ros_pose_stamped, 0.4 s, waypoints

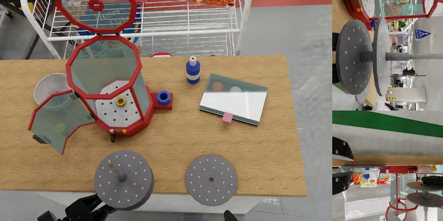R 245 -293 0, 91 40 0, 0 -1 100, 23. L 318 -35 55, 62 -78 -6, -78 -62 0, 12. Camera 151 -204 851, 43 8 -90, 1 -100 -9
right_pose: {position: {x: 0.2449, y: -0.2927, z: 0.0004}, orientation: {x: 0.387, y: 0.591, z: 0.594, w: 0.385}}
right_gripper: {position: 0.0232}
left_pose: {position: {x: 0.3184, y: -0.0345, z: 0.0551}, orientation: {x: 0.654, y: -0.318, z: 0.618, w: 0.298}}
left_gripper: {position: 0.0124}

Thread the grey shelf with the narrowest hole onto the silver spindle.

right_pose: {position: {x: 0.2471, y: -0.2945, z: 0.0011}, orientation: {x: 0.388, y: 0.591, z: 0.592, w: 0.387}}
right_gripper: {position: 0.0243}
left_pose: {position: {x: 0.3184, y: -0.0347, z: 0.0553}, orientation: {x: 0.654, y: -0.318, z: 0.618, w: 0.298}}
left_gripper: {position: 0.0000}
